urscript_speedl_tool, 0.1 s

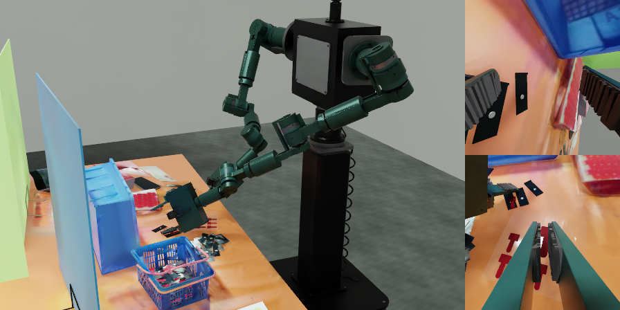R -109 833 1783, -72 66 -20, -26 1 97, 8. L -256 860 1687, -83 51 22, -42 -84 34, 80. Camera 911, 0 34 94, 100 0 0

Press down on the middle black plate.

speedl(in_tool([0.003, 0.000, -0.003, 0.00, 0.00, 0.00]), a=5) # right
rq_move(236) # right
speedl(in_tool([0.000, 0.000, 0.000, 0.00, 0.00, 0.00]), a=5) # left
rq_move(0) # left
